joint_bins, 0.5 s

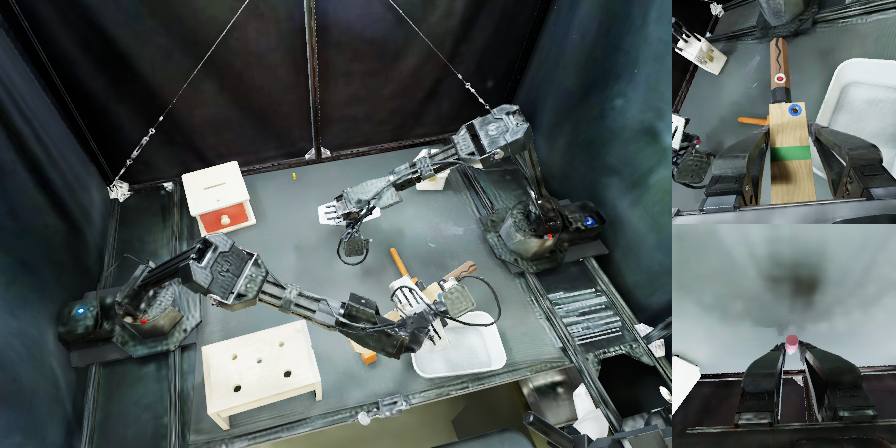R joints -8 29 0 -32 64 -76, 164 -26 38, 47 -6 -88, 11 99 -2, 13. L joints -30 44 -34 55 69 -57, -157 -124 123, 54 -60 -59, -84 -32 -43, 42. Camera -510 150 905, 60 -13 -79, -22 -97 -1

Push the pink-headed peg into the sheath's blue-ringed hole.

136 75 139 185 154 96 0 128 128 128 128 128 128 105
